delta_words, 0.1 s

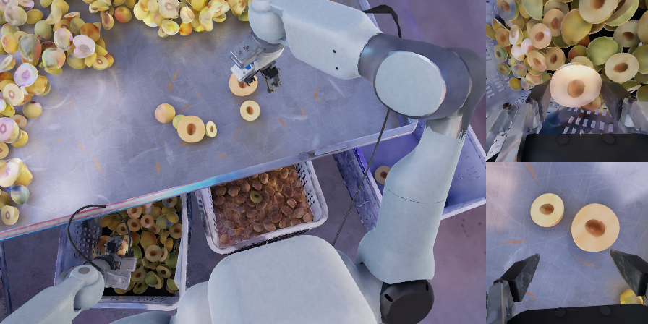R 41 948 497, -6 100 6, -62 -8 78, 87. L -383 1265 88, 0 91 41, -16 40 -90, 55. Camera 1438, 0 96 27, 100 0 0

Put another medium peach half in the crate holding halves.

R left 14 away 8 tipaway 1 tipleft 1 open 1 L left 7 down 11 away 8 tipaway 0 close 3
